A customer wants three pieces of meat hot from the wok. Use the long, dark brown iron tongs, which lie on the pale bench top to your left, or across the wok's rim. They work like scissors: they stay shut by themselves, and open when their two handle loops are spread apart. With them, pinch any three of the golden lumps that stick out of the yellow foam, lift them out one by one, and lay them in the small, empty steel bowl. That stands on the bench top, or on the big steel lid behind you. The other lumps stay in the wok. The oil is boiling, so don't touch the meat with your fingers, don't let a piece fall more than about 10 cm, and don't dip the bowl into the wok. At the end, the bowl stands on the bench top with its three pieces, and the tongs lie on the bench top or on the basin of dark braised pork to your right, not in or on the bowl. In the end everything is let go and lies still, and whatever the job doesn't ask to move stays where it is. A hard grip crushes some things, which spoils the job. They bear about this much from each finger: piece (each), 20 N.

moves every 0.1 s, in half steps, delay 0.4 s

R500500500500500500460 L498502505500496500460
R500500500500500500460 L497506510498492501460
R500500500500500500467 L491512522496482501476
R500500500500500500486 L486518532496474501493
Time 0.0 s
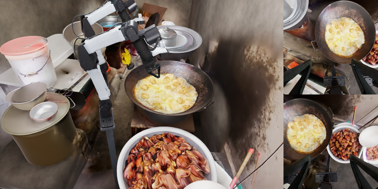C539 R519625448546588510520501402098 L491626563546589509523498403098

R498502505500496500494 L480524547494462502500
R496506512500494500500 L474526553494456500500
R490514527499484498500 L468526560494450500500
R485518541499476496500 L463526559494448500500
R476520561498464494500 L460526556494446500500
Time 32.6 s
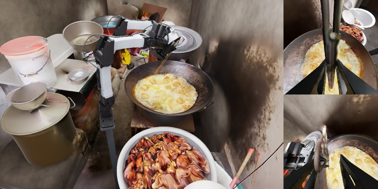C539 R551623522570539560541548422050 L544656540537562431414496450026

R500504500
R500504500
R500504500
R500504500
R500504500
R500504500
hold
R500504500
R500504500
R500504500
hold
R498504507499500503460
R496506512499500503460
R493506515500500500471
R498508511498504501490
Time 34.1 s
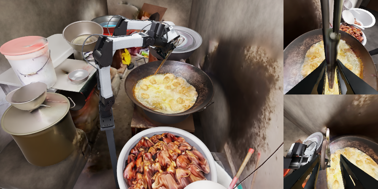C539 R550620522570537561542548423050 L544656540537562431414496450026

R499510509496502501495
R499510509496502501495
R499510511498500501495
R499510509
R499510509
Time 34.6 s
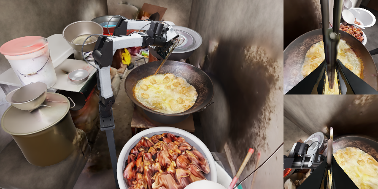C539 R549620523570536562542549424006 L544656540537562431414497450026

R499510509
R499510509
R499510509
R499510509
R500510506
R500510506
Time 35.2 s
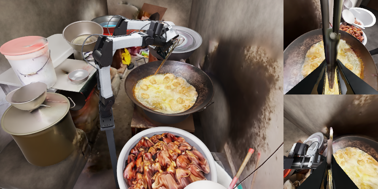C539 R549620523571536561541549423006 L544656540538562431414497450026

R500510506
R502510506
R501510504
R501508502
R501508502 L501498496
R501508502
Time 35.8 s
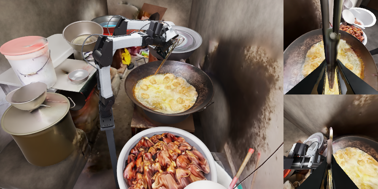C539 R549620524571536561541549423006 L544656541538562431414497450026

R501508502 L501498497498500501516
R501506502 L501498497498500501516
R500506500 L496488506497500499513
R500476487 L489502525507500502500
R499440484511504490495 L490496537504500501500
R499434485513504489495 L494484544503500497500
R498436488513504489495 L511462538494500487500
